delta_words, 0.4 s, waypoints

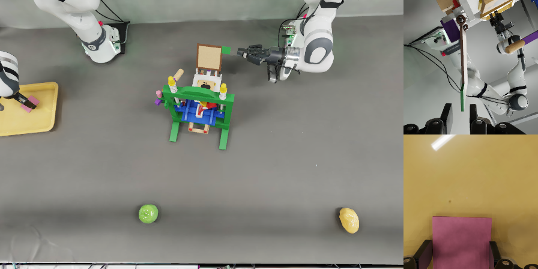R -896 1048 527, -1 100 -1, -83 0 56, 61. L 127 841 640, -98 1 17, -16 -42 -89, 20. Camera 1061, -4 95 32, 100 4 0

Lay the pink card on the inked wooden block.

R right 5 up 1 away 1 tipaway 1 close 40 L right 0 open 1
